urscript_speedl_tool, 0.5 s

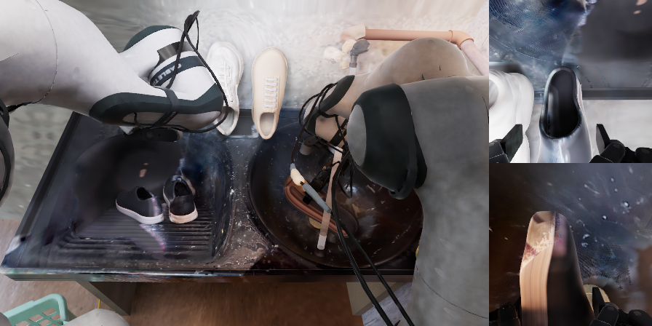R 219 815 501, -32 91 -25, 58 40 71, 69. L -167 570 627, 11 74 66, -99 5 11, 83. Camera 707, 2 79 61, 100 -2 0

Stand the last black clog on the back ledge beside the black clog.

speedl(in_tool([0.000, -0.001, 0.001, 0.00, 0.00, 0.00]), a=5) # right
rq_move(173) # right
speedl(in_tool([0.000, 0.001, 0.000, 0.00, 0.00, 0.00]), a=5) # left
rq_move(17) # left
